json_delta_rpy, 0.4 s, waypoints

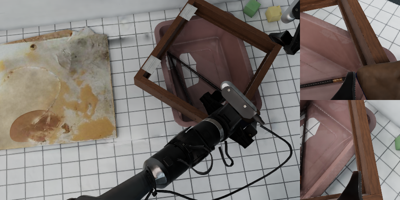R 462 -342 217, 54 33 -78, 64 -76 12, 67. L 297 -213 156, 40 -70 -59, -87 -49 -1, 76. Camera 96 36 953, 31 -5 -95, -17 -99 0

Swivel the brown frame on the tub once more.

{"right": {"position": {"x": 1.2, "y": 0.3, "z": 12.0}, "rotation": {"roll": -0.2, "pitch": -2.5, "yaw": 0.0}, "grip": 0.68}, "left": {"position": {"x": 2.0, "y": -0.3, "z": 0.0}, "rotation": {"roll": 0.1, "pitch": 2.5, "yaw": 1.3}, "grip": 0.66}}
